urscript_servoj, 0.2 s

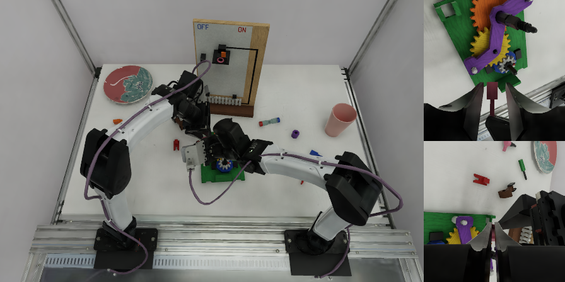R joints 53 93 60 0 -11 -61, 277 69 161, 34 77 -54, 72 16 67, 6. L joints -30 105 88 -49 15 -25, 322 58 140, 21 -42 -88, -18 -90 39, 30. Camera -169 18 962, 49 2 -87, 1 -100 -1
servoj([0.9303, 1.6317, 1.0468, -0.0001, -0.1844, -1.0663]) # right
rq_move(238) # right
servoj([-0.5195, 1.8318, 1.5431, -0.8599, 0.2611, -0.4392]) # left
rq_move(170) # left

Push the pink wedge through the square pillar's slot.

rq_move(255) # right
rq_move(255) # left
